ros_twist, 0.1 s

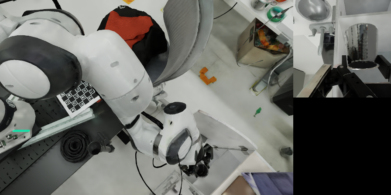R 608 405 157, 70 -11 -70, 13 99 -2, 56. Camera 392 309 950, -18 16 -97, 66 75 0

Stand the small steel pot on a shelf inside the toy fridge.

twist: {linear: {x: 0.095, y: 0.036, z: -0.078}, angular: {x: -0.02, y: 0.01, z: 0.18}}
gripper: {position: 0.016}
